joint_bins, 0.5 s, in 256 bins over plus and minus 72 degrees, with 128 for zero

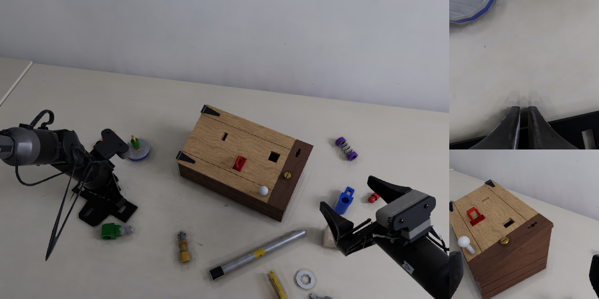R joints -17 92 -23 -66 -63 25, 336 -219 173, 75 62 -24, 64 -77 0, 100. L joints -1 111 -52 -16 25 45, 351 264 13, 22 -13 -97, -54 -84 -1, 7. Camera 9 -63 697, 59 12 -80, 20 -98 0

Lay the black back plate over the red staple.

128 128 128 128 128 128 255 132 122 136 126 128 134 18
